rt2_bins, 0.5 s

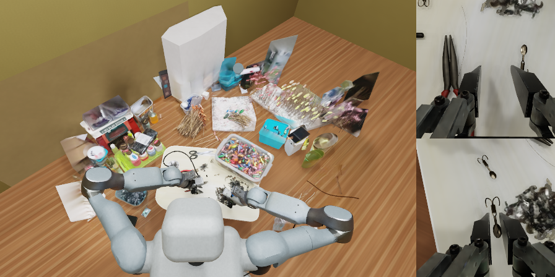R 347 -119 49, 24 54 -81, 91 -41 0, 12. L 415 -8 48, 10 -48 -87, -98 -20 0, 31. Camera -122 -34 1370, 57 -1 -82, -2 -100 0

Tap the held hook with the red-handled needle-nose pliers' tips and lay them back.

0 128 128 128 128 128 128 255 151 142 127 127 127 136 177
